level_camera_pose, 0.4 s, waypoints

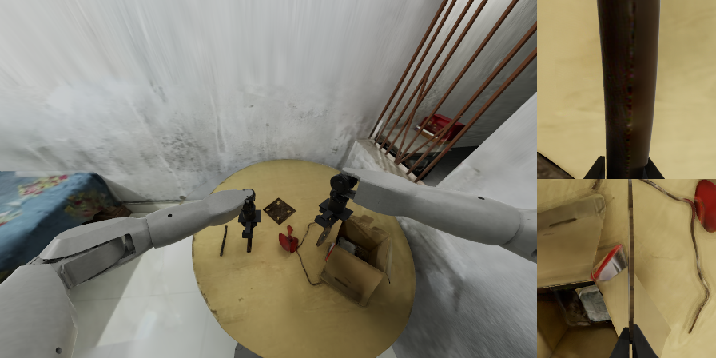R 253 540 328, 3 99 -15, -64 13 75, 2. L -84 681 406, 1 100 2, -100 1 1, 21. Base. Camera 817, 0 67 74, 100 0 0
R563635332503599485436513575002 L479670351501600502400501501021 B500500500

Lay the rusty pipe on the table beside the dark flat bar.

R564633333503599485436513575000 L465671352501600502400501501000
